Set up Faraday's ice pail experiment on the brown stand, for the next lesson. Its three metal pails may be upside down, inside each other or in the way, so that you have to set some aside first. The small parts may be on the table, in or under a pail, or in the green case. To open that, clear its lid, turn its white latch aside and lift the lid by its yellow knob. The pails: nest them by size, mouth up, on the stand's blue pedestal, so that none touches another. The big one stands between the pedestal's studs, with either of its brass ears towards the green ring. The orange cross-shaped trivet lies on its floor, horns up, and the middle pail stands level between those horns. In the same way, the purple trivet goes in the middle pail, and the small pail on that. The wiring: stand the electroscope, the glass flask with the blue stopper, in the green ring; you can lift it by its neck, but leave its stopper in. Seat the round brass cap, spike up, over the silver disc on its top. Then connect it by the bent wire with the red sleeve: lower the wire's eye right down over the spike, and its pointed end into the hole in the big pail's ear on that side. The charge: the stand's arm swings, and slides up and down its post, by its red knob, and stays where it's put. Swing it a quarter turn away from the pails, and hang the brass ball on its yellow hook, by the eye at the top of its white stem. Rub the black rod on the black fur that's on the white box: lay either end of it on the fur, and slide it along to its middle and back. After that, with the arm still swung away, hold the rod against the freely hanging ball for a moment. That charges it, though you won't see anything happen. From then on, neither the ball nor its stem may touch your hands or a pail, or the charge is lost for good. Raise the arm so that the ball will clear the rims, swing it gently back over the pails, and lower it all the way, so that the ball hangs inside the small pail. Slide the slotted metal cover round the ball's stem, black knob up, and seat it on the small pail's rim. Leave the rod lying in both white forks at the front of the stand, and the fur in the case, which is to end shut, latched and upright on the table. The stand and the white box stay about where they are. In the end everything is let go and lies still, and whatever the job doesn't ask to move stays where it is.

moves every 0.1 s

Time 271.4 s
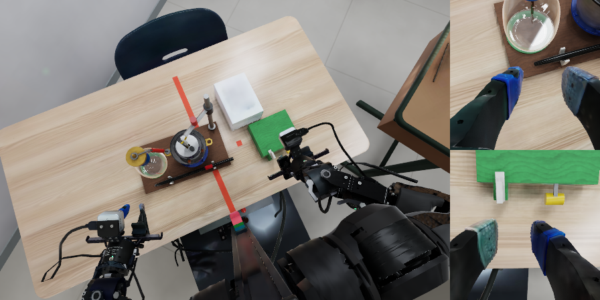C578 R545662278489591540590493542023e599603238 L444648246497562578600498505031e458599156

R501490496
R500500498
hold
hold
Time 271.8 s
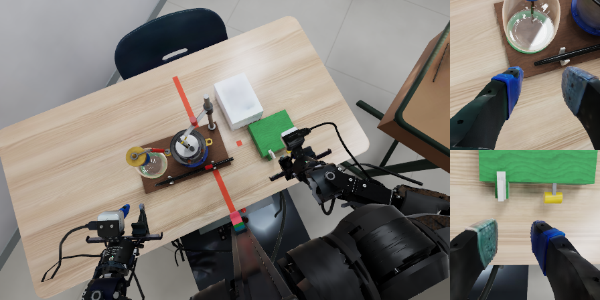C578 R545661277488591540590493542023e600602237 L444648246497562578600498505031e458599156

hold
hold
hold
hold
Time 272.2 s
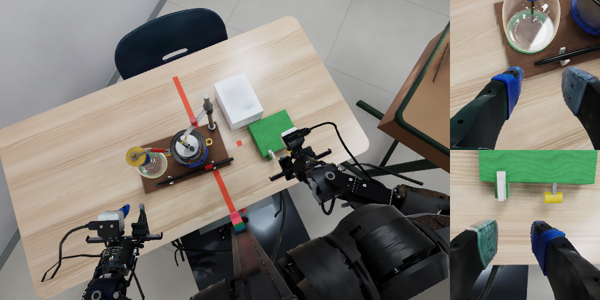C578 R545661277488591540590493543023e600602237 L444648246497562578600498505031e458599156

hold
hold
hold
hold
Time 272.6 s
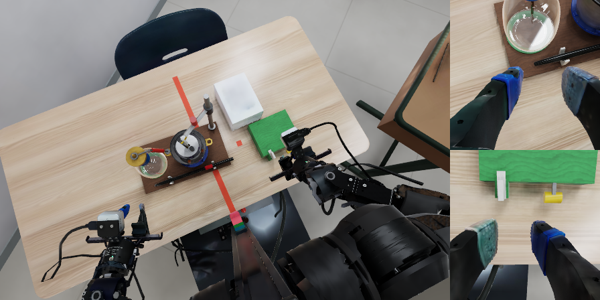C578 R545661277488591540590493543023e600602237 L444648246497562578600498505031e458599156

hold
hold
hold
hold
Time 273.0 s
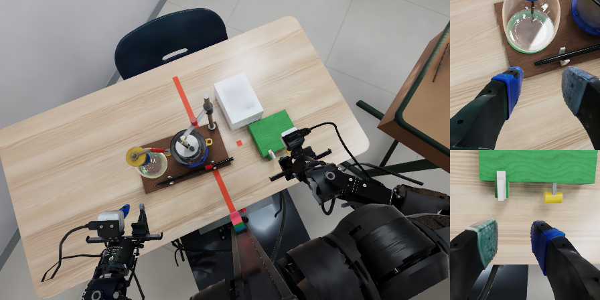C578 R545661277488591540590493543023e600602237 L444648246497562578600498505031e458599156

done
